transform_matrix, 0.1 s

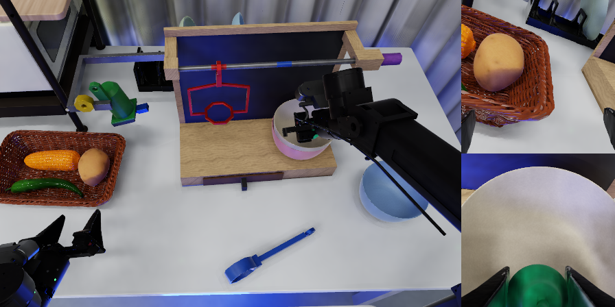R 424 -205 155, 61 10 -79, 17 -99 0, 37. L 234 272 105, 96 -16 -24, -5 -91 41, 88. Camera -4 -4 699, 55 -4 -84, -3 -100 3
right matrix: 0.776 0.172 0.606 0.424 0.137 -0.985 0.104 -0.205 0.615 0.002 -0.788 0.155; gripper: 0.037
left matrix: 0.281 -0.053 0.958 0.234 0.376 -0.912 -0.161 0.272 0.883 0.406 -0.236 0.105; gripper: 0.088

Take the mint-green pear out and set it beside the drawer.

right matrix: 0.774 0.219 0.594 0.395 0.175 -0.976 0.132 -0.175 0.608 0.002 -0.794 0.175; gripper: 0.026
